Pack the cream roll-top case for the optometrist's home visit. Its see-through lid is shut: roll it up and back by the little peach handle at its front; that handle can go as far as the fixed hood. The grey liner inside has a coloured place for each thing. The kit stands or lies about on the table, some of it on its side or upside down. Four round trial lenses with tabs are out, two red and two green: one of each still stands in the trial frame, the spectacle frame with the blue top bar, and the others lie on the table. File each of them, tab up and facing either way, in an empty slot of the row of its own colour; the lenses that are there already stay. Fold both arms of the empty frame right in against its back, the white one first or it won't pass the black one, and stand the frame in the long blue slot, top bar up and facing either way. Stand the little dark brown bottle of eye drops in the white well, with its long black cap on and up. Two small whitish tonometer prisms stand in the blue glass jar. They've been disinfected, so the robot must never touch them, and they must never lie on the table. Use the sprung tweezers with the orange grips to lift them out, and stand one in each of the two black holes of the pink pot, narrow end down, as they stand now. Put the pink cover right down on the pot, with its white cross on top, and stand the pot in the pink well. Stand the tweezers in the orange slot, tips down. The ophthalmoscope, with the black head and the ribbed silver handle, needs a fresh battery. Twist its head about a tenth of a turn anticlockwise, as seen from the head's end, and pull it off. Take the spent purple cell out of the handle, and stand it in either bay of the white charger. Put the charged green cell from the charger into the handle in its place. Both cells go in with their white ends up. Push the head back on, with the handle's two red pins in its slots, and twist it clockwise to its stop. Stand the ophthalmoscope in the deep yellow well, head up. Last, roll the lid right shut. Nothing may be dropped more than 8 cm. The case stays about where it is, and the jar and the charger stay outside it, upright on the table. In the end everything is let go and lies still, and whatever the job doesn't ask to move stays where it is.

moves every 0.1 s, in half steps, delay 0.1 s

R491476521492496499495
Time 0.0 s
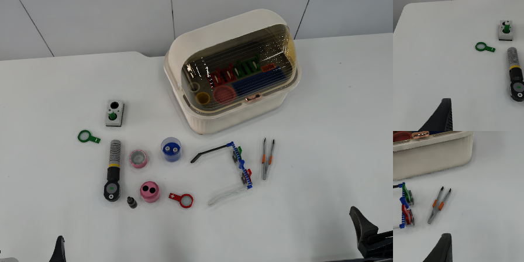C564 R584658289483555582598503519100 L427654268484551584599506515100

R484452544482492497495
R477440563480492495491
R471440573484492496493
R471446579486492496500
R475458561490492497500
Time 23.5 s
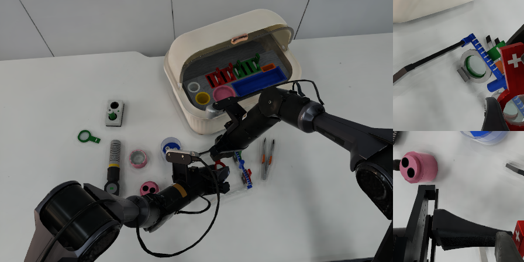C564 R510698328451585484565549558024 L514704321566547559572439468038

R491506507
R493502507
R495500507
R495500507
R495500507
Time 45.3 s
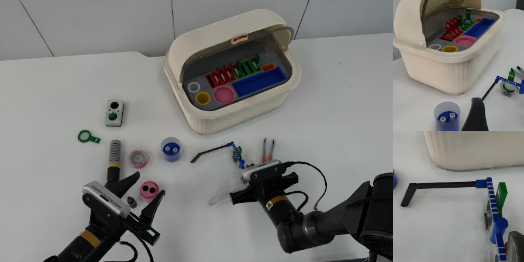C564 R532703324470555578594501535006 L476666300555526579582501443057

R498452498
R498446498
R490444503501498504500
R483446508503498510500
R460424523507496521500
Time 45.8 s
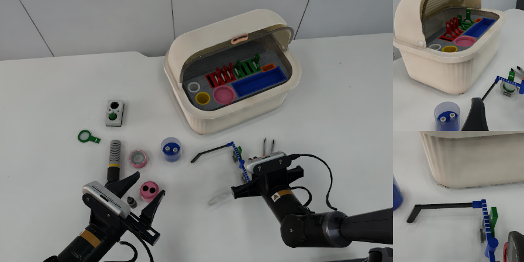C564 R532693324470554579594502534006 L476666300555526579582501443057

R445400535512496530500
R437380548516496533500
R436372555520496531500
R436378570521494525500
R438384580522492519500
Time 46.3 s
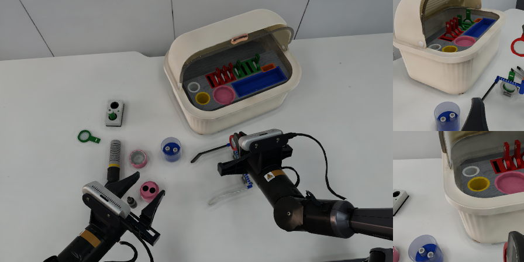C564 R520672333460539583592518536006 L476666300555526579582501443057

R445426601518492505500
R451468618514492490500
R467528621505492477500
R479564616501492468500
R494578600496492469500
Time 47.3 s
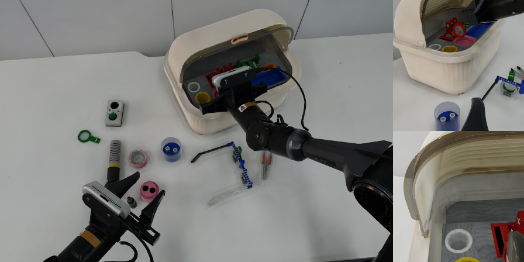C564 R511678372461540583591502542006 L476666300555526579582501443057

R499496506
R499494504
R500496502
R500496502
R500496502
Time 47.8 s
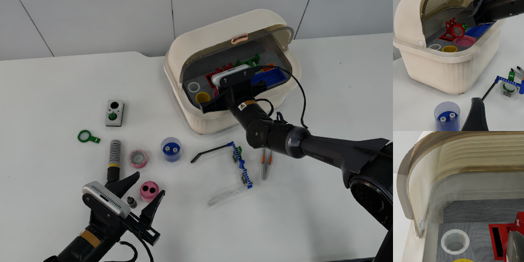C564 R511678373461540583591501542006 L476666300555526579582501443057

R500496502
hold
hold
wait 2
R494500513
R490502527
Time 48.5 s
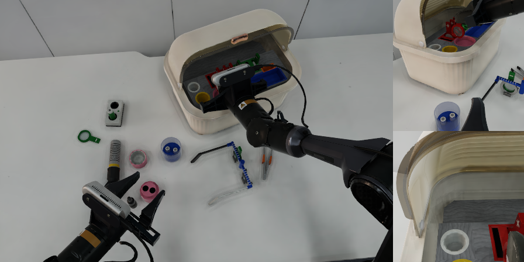C564 R511678373460540582590501543006 L476666300555526579582501443057

R487506535
R485514536
R491514523
R491514521
R493512519496502499500
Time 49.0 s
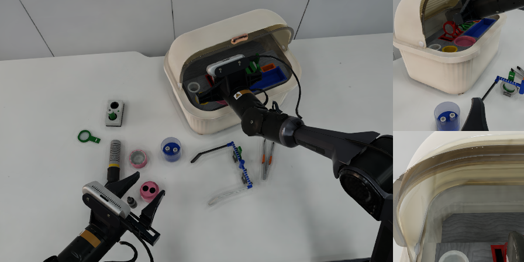C564 R508678379460539583590500544006 L476666300555526579582501443057

R493512521
R494512515
R499512508
R502510502
R503514496
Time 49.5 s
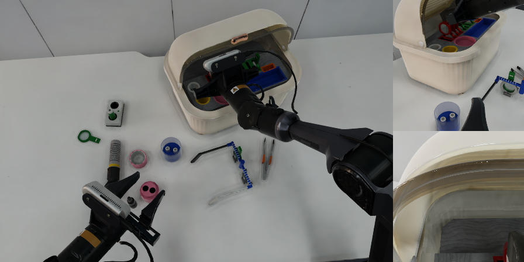C564 R507679383460540582590500544006 L476666300555526579582501443057

R501520492494502499500
R501522490494502499500
R501524492494502499500
R501526494494500499500
R501526494494500499500
R499522494
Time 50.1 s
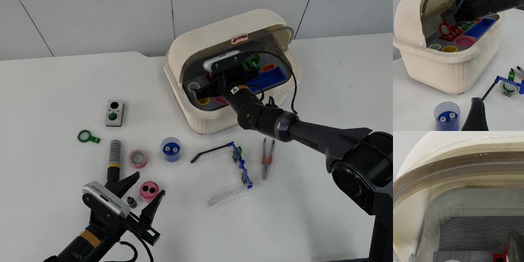C564 R507680383460541582590499543006 L476666300555526579582501443057

R499520494
R501518494
R501516494
R501516494
R501514494
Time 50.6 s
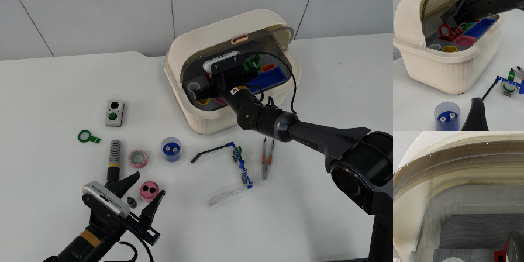C564 R507681382460541582590500544006 L476666300555526579582501443057

R501512496
R499506496
R500502498
hold
R502510502
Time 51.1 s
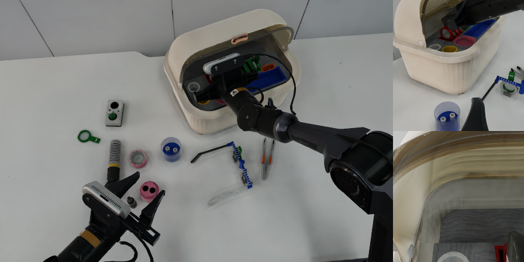C564 R507682382461543581590500544006 L476666300555526579582501443057

R501520504502502502500
R501528504
R503528507
R503518505
R504512503
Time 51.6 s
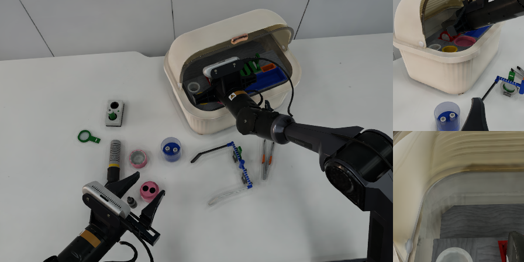C564 R507686382460542582590501543006 L476666300555526579582501443057

R504506503
R504504503
R504504503
R504504503
R504504503
R504502501
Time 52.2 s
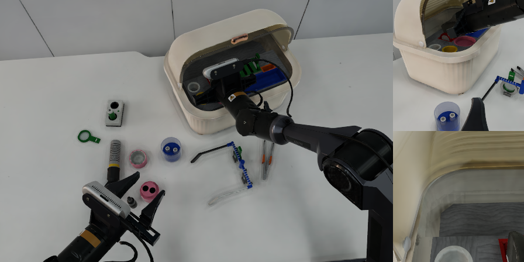C564 R507687382460542582590501543006 L476666300555526579582501443057

hold
hold
hold
R502500500502500500514
R502500500502500500505
hold
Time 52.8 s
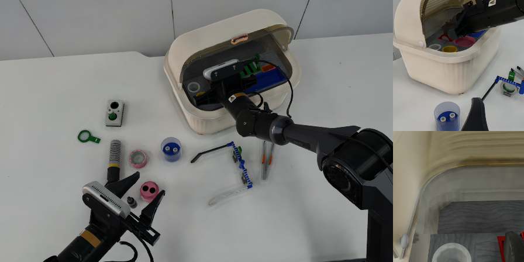C564 R507688382461542582590500543012 L476666300555526579582501443057

R497492504
R497492504
R497492504
R498494502
R507484477
R517474452
R520460418499500506500
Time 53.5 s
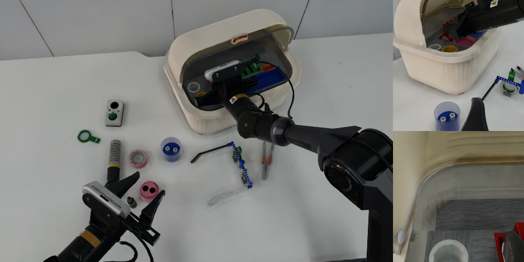C564 R509687381461542582591500543011 L476666300555526579582501443057

R517450397499500510500
R518464375494500511500
R526484360490502511500
R539516356485502506506
R547534357482500501506
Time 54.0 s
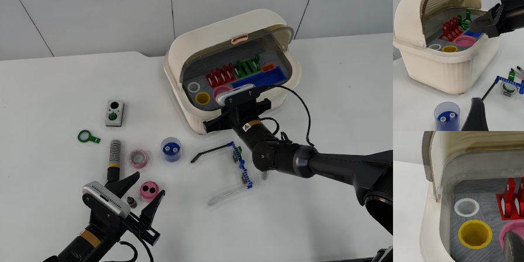C564 R514681358459542581590505543012 L476666300555526579582501443057

R553554368480500495506
R554566374481500491500
R555574401484504488500
R553576423484508486500
R544566458488512486500
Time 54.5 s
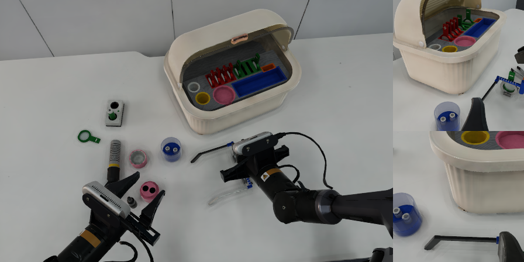C564 R525692332462554575590505543019 L476666300555526579582501443057

R539562479490514488500
R525542491493510491500
R515524494497506495500
R509512493
R507508493
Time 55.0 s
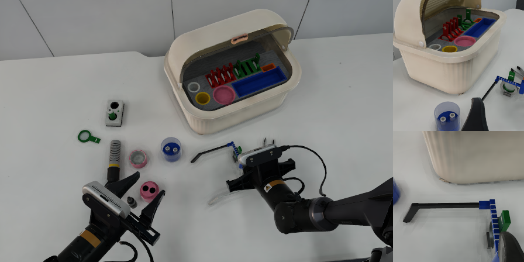C564 R530700329469559575593501537019 L476666300555526579582501443057

R505510493
R505510491
R505508493
R505504497
hold
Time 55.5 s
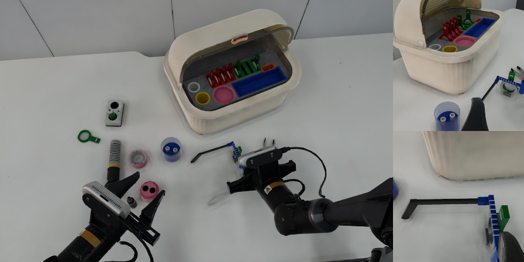C564 R530701329470559575593501536019 L476666300555526579582501443057

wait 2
R494512517
R490522531
R483520536
R479512537
R479506535
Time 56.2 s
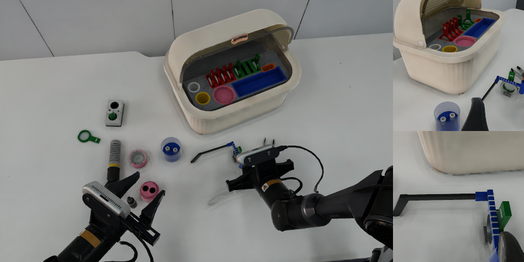C564 R530706331472561574593500536019 L476666300555526579582501443057

R481504532
R484502528
R484500526
R484500524
R484500524
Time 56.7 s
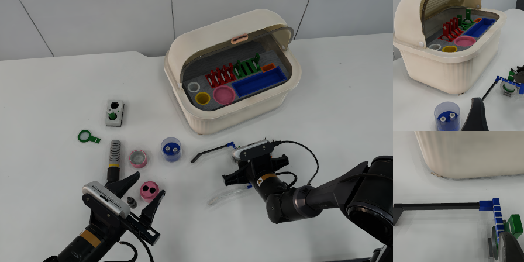C564 R528709335472561574593500536019 L476666300555526579582501443057

R484500524
R487498522
R490496517
R490494513
R492492511
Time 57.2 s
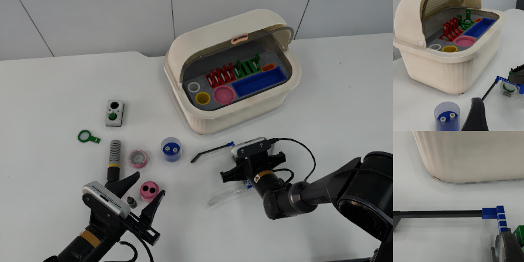C564 R527710337471561574593500536019 L476666300555526579582501443057

R493492509
R493494509
R493494507
R495496505
R498498502
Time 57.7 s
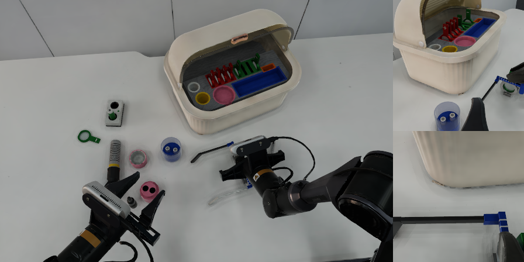C564 R527709338471560574593501536019 L476666300555526579582501443057

hold
R500500500500502500495
R500500500500502500495
R500500500500500500493
R500500500500500500494
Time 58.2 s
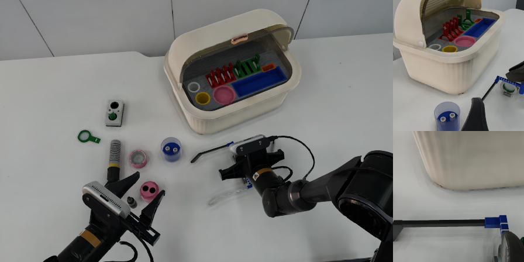C564 R526709339470560575593501536014 L476666300555526579582501443057

R500502498500502500495
R500500498500500500495
R502500500500500500495
R502500500500500500495
hold
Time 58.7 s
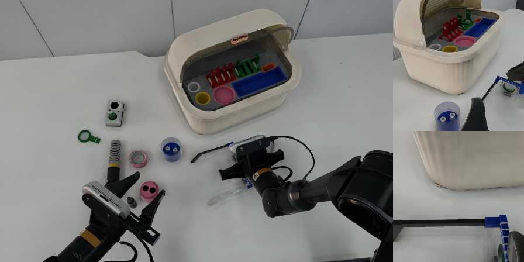C564 R526709339470560574593501536006 L476666300555526579582501443057

hold
R500500500500500500506
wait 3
R500484498
R500470498
R500456498
R499452496
R497452495
R495452495
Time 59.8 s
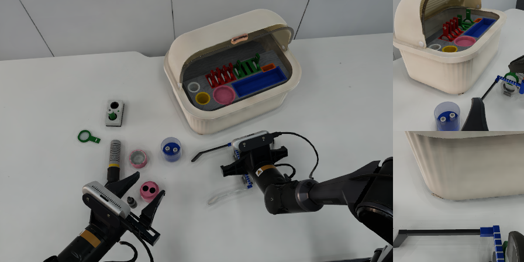C564 R527703339472559575594501535006 L476666300555526579582501443057

R495442495
R493430493500494502500
R492398487508490513500
R492370483517486525500
R495350493526484532500
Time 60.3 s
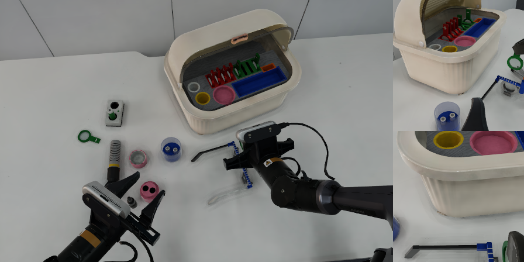C564 R527687339468556577593504536006 L476666300555526579582501443057

R500346502530484533500
R508370544529488524500
R515392581526496514500
R510444617516498500500
R503486636507498491500
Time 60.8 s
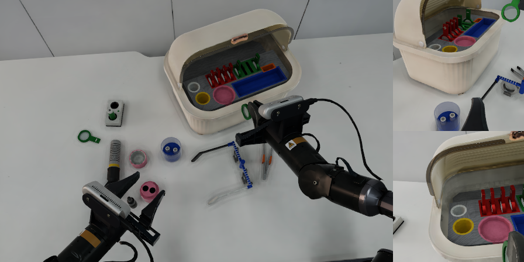C564 R529660348456533583590514542006 L476666300555526579582501443057

R499538637498496484500
R499566633493496481500
R508574614491496479500
R516572597491496480500
R524560570490498482500
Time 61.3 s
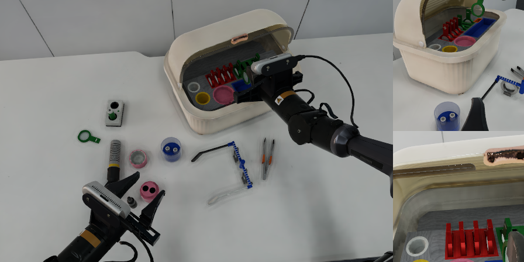C564 R530670375459539583591506542006 L476666300555526579582501443057

R527550550492498487500
R518528527495498489500
R510510514499498494500
R501498506
R501494504
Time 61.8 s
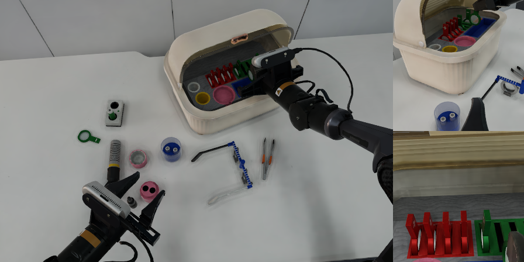C564 R534678383461545581591502542006 L476666300555526579582501443057

R501496504
R502496502
R502498502
hold
hold
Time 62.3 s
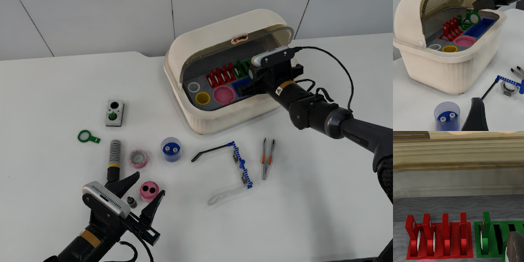C564 R534678383461545580590501543006 L476666300555526579582501443057

hold
hold
R494502513
R488504527
R485506534
R485508534
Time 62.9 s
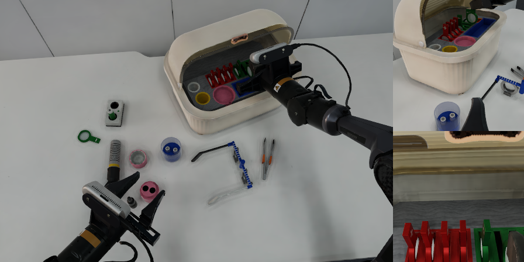C564 R532678386461545581590501543006 L476666300555526579582501443057

R491508523
R493508521
R493506521498500498500
R493506521
R494504515
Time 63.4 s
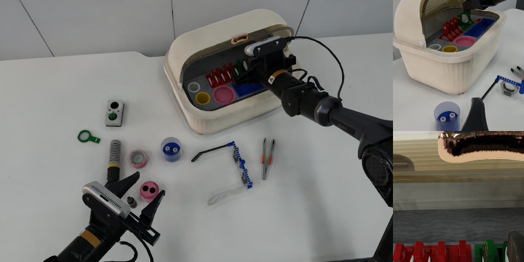C564 R530679391461545580590501543006 L476666300555526579582501443057

R497504508
hold
R502506498
R503512494496500499500
R503514492
R503518494
R503520496
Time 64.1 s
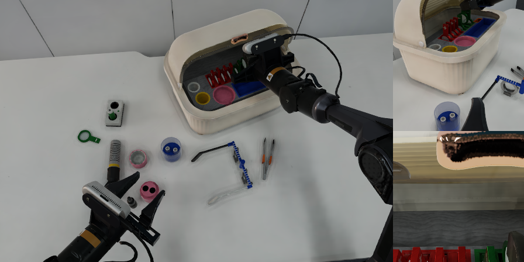C564 R530680393461546580590500544006 L476666300555526579582501443057

R501518496
R501514496
R501508496
R501506496
R501506496
R501506496
R501504496
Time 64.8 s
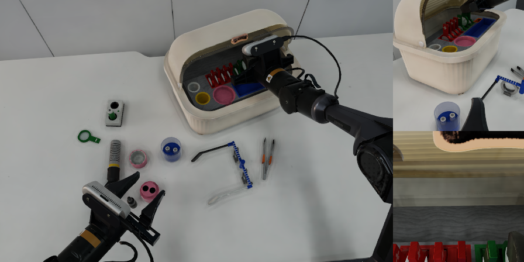C564 R530682393462547579590500544006 L476666300555526579582501443057

hold
hold
hold
hold
R500508502
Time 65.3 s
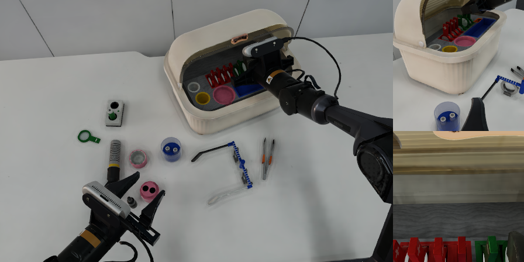C564 R530682392462548579590500543006 L476666300555526579582501443057

R498518502
R497526504502500500500
R499532504
R500522502
R500512500
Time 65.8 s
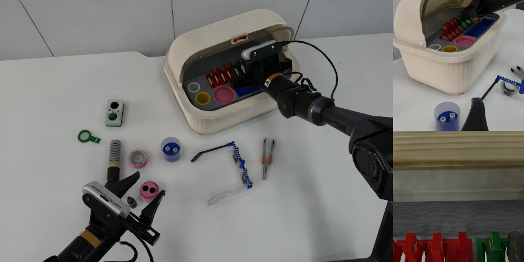C564 R530686393461546580590500543006 L476666300555526579582501443057

R502504500
hold
hold
R502502500500502500514
R500502500500502500505
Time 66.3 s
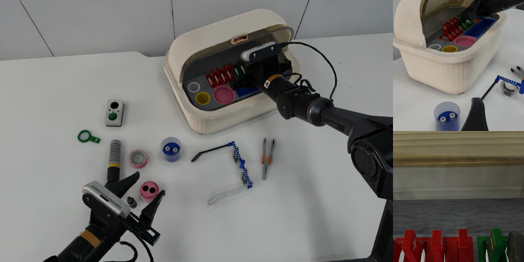C564 R529686393461546580590500543008 L476666300555526579582501443057

hold
hold
hold
hold
hold
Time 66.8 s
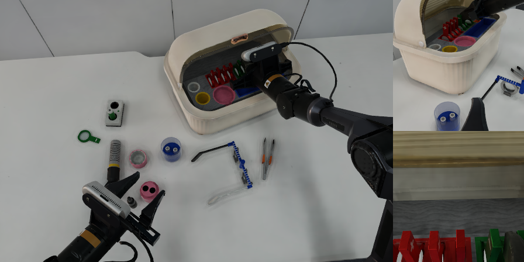C564 R530687393462546580590500543011 L476666300555526579582501443057

R509492479 L499504536486490502500
R518480460 L498510570473482506500
R521472454 L487518609454470508500
R520460460 L474530630440462508500
R511466477 L450546626432454507500
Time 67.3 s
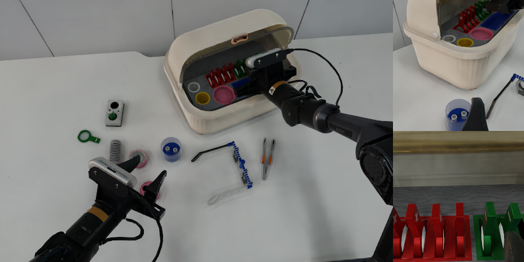C564 R533686387463548579591500542011 L475668313545540580588496452057

R505478491 L431558615432452507500
R500484498 L410570594433450505500
R500486500 L398576578433448505500
R498486500 L389580559435446501500
R498486500 L384582546437446501500
